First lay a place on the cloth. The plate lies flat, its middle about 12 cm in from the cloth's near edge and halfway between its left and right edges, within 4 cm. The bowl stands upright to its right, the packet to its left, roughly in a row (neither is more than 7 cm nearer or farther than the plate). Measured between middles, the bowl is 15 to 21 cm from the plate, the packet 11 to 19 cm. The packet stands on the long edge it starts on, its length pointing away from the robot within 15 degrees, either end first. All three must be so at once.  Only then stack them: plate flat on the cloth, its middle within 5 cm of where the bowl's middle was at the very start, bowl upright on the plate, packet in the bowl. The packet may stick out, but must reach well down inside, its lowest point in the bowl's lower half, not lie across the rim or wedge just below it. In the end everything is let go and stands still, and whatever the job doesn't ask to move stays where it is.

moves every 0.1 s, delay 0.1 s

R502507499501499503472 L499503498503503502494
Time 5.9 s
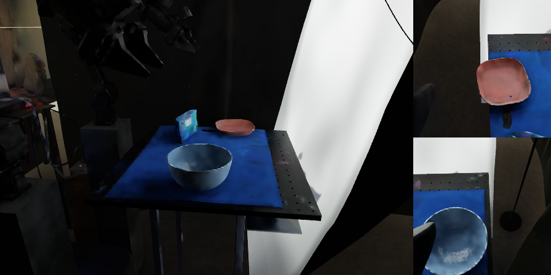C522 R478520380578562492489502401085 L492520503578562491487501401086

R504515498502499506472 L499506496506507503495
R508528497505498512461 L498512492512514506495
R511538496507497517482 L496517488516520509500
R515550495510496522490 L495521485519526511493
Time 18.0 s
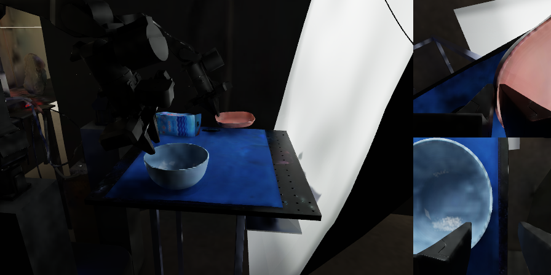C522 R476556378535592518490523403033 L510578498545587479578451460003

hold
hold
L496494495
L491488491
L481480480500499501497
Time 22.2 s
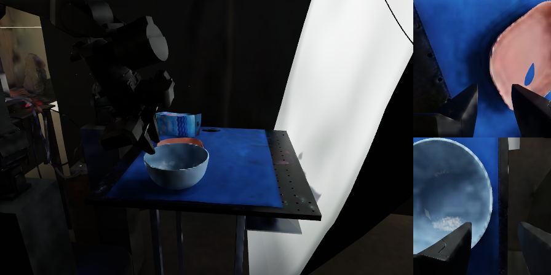C522 R476556378535592518490523403033 L458570452546587482581451468024

hold
hold
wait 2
R502505501 L503506499
R504509502 L506511498
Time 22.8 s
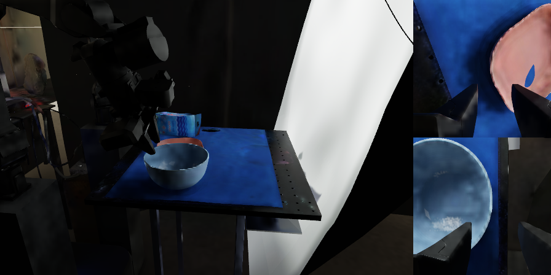C522 R476556378535592518491523403033 L458571452546587482581451469024

R507519504 L510521496
R510526505 L514527494
R512531506 L514528494
R512532506 L512525495
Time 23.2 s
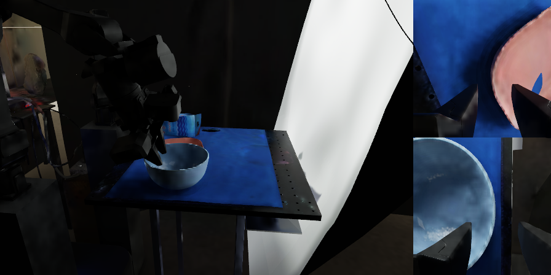C522 R480566380535592518491523403033 L463580450546587482581451469024

R510527505 L507517497
R507521504 L504509498
R504512502 L502504499500500500476
R502507501 L501502499500500500476
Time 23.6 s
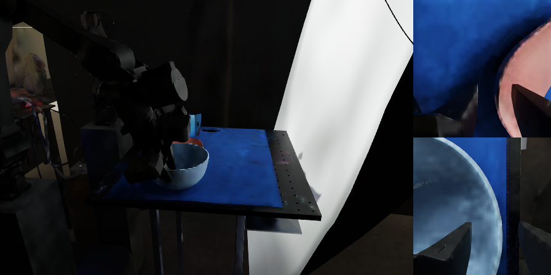C522 R483574382535592518491523403033 L465585449546587482581451469009

R501503500500500500466 L500501500500500500491
R501503500501500500466
R500501500500500500481 L499500500
R499500500500500500494 L499499501
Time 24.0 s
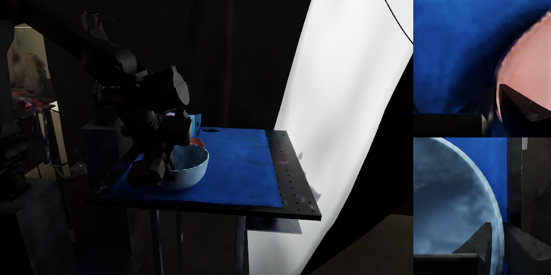C522 R483575382535592519491523403006 L465585449546587482581451469003

R498499500500500500494 L499495501
R499499500500500500494 L500491501
R499494500 L500486499
R500488500 L501484499
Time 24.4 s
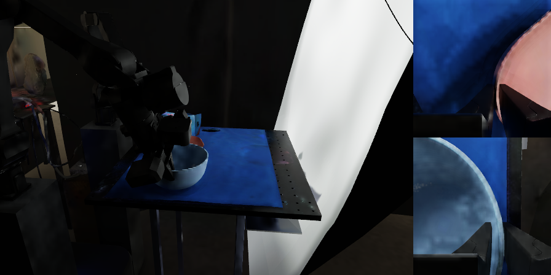C522 R483575382535592519491523403006 L465582450546587483581451469003

R500481500 L500485499
R500476500 L501487499
R500478500 L501492499
R500482501 L500497500
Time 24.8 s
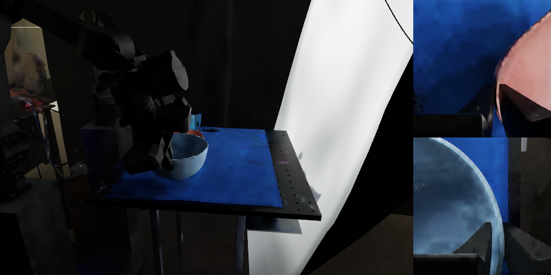C522 R483567382535592519491523403006 L465578450546587483582451469003

R500490500
R500497500
hold
hold
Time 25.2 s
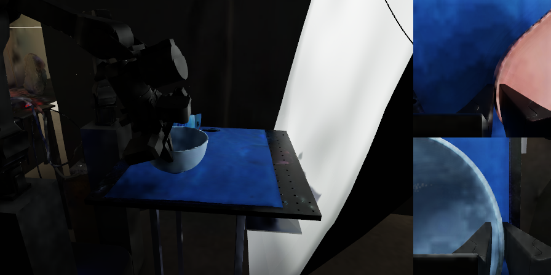C522 R483564382535592519491523403006 L465577450546587482581451469003

R508497496 L503498492
R517495493 L505496485
R535492485 L510493469
R547490480 L514492459
R553490477 L518491447
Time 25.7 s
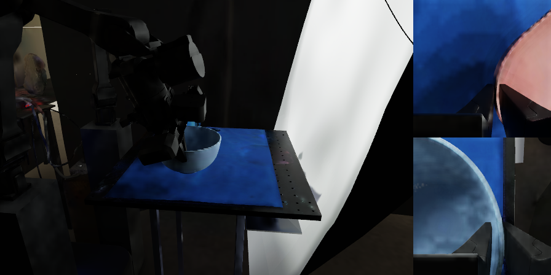C522 R495562376535592519491523403006 L469575439546587482581451469003

R553491478 L521492442
R541494483 L521498440499500500497
R527496489 L520504442
R512499495 L517512453
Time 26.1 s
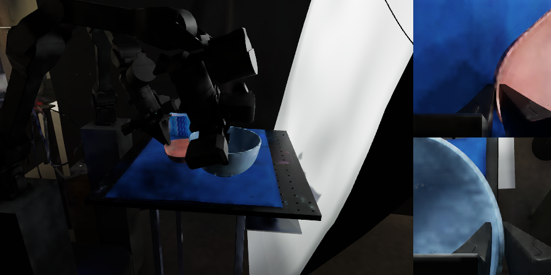C522 R512560369535592519490523403006 L478575415546587482581451469003

R504499498 L514518463
L508520477
R500500502 L504517486
L502511495
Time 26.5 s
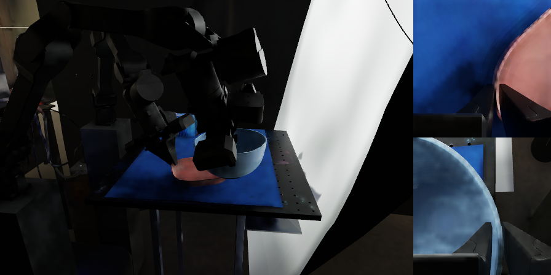C522 R513560369535592519491523403006 L481582405545587482581451469003

L501507498
L500503499500500499521
L500503500500500500521
L500502501500500500518
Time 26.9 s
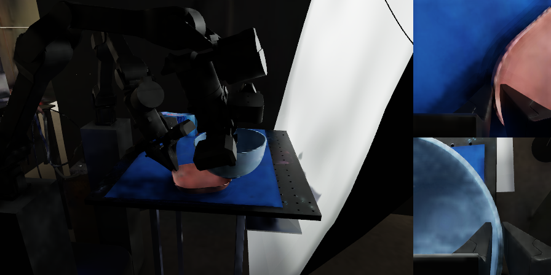C522 R513560369535592519491523403006 L482584405546587482581451469026

hold
hold
hold
hold
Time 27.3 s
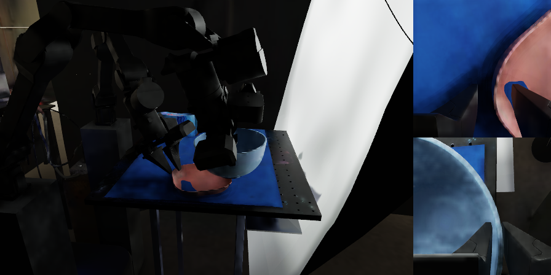C522 R513560369535592519491523403006 L482584405546587482581451469024

L497494502
L494490504501501500500
L490479515505507500513
L488472526509512500513
R494502505 L488469542514519500516
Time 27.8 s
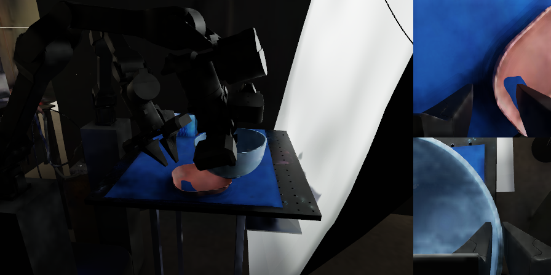C522 R513560369535592519491523403006 L478577410544588483578453459039

R487503510 L489469552518524500508
R475510519 L492473561520528502515
R467515525 L495475564519530503508
R468522526 L498479566518531504514
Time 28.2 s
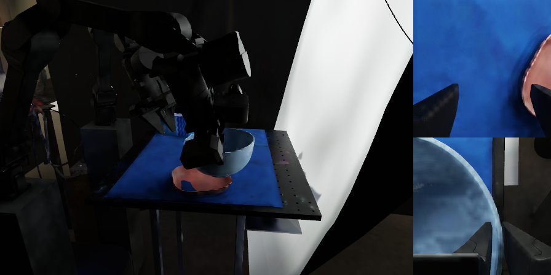C522 R504563376535592519491523403006 L475564433537593491558470424059

R472526522 L499483567517531504507
R483524513 L501487568514532504505
R492521506 L502490569513532505500
R498513502 L503494564511530505500
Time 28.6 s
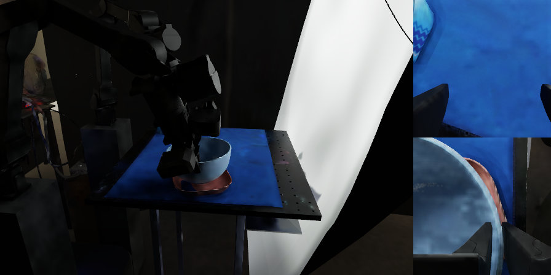C522 R496572382535592519491523403006 L475558460527596496520490403067

R499508501 L503498558509528505500
R500503500500500500529 L503501541506520504500
R499503499500501500529 L502502528504514503500
R499503500500500501524 L501502513502506501500
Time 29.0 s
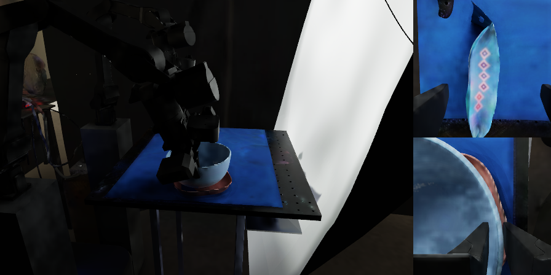C522 R496574382535592519491523403031 L476557479520598498491500400067

L500501505
hold
hold
hold
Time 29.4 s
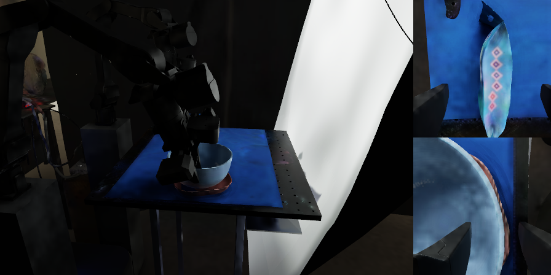C522 R496574382535592519491523403034 L476558480520598498489500401067

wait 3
R498494499 L501507499500501500495
R496488498 L501514497500501501495
R490476492500500499519 L504526496
R486467486500500499519 L505534495
R480461475500500500527 L505534497
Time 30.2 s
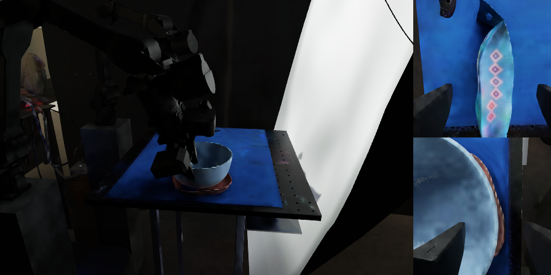C522 R493566379535592519491523403055 L477567479519598498488500401061

R477459467500500501514 L505530498
R477462461499500500509 L504520499
R479467460 L502511499
R484478469 L501505499500500500460
